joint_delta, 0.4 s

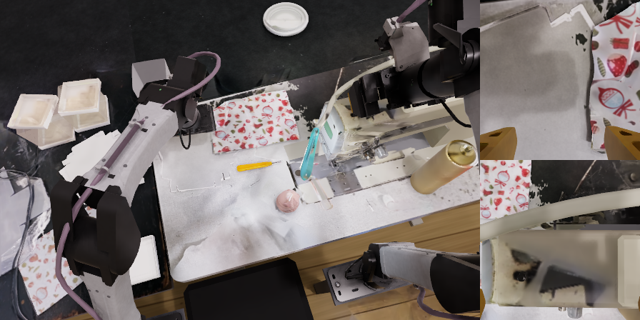R joints -13 77 97 -83 -6 -11, 278 -315 301, 47 0 -88, 1 -100 0, 94. L joints -30 121 104 -51 -9 -23, 441 44 102, 39 -4 -92, -10 -99 0, 54. Camera 5 -2 780, 41 -5 -91, -25 -97 -5

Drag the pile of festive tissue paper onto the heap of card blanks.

R500500500500500500501 L474568564498473457501
